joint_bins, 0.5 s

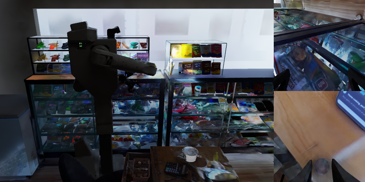R joints -74 2 97 95 -40 -41 48, 252 349 13, -44 39 -81, 74 67 -8, 30. L joints -39 -3 6 -136 -89 -7 48, 352 248 -100, 75 1 -66, -66 1 -75, 89. Camera 62 -1807 640, 13 93 -34, 99 -14 0

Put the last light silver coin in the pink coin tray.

129 128 122 130 133 123 135 46 128 128 128 128 128 128 128 252
